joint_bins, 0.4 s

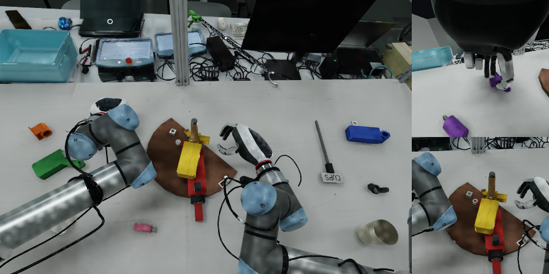R joints 24 -57 98 -223 -38 -53, 588 -145 127, 27 88 -39, 96 -28 4, 34, tips -29 111 190, -30 159 192, -52 159 185, -19 106 114, -62 116 85. L joints -40 -145 -61 49 64 84, 737 239 36, 6 -50 -87, -99 -12 0, 41, tips -66 -100 179, -64 -161 181, -84 -159 173, -37 -102 119, -79 -117 77. Camera 186 -29 844, 50 -7 -86, -6 -100 5

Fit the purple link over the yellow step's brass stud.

128 128 128 128 128 128 97 128 128 128 128 128 128 128 128 128 128 128 128 128 128 128 129 127 131 126 127 128 93 128 128 128 128 128 128 128 128 128 128 128 128 128 128 128
